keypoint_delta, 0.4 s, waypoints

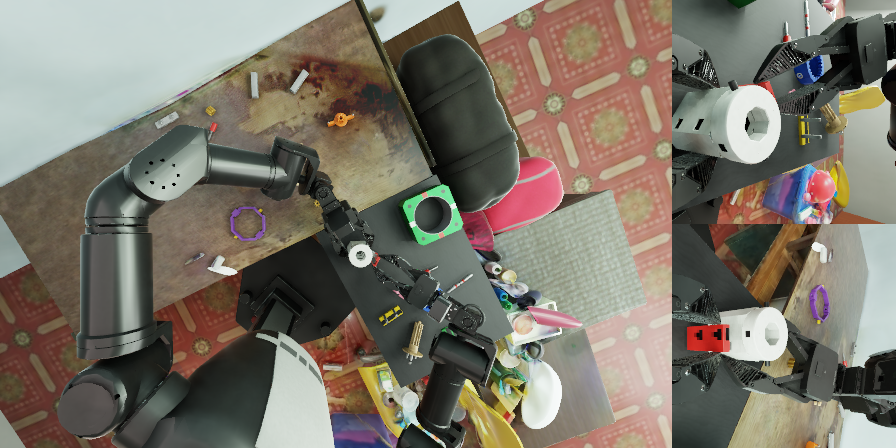R 120 758 -188, -76 50 42, 49 0 87, 28. L 70 794 -164, 44 49 -75, -86 1 -50, 57. Camera 819, 0 99 -11, 100 0 0

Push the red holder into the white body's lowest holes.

R491500506511500524485500476 L497503500534501521462503479
